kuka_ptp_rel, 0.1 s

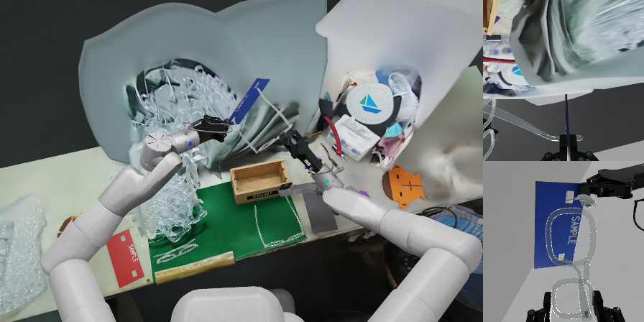R joints 81 51 -124 -85 -31 44 -58, 553 -167 305, 67 62 41, -72 43 54, 46. L joints -71 33 62 -83 118 -42 11, 609 2 294, 57 -68 -47, 78 62 6, 3. Camera 73 -12 1133, 44 -2 -90, -6 -100 -1

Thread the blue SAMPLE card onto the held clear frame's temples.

R: GRIP(0.4)
L: PTP_REL {A1 1.14, A2 0.27, A3 -0.52, A4 -2.63, A5 -0.41, A6 -0.69, A7 -3.61}
L: GRIP(0.0)
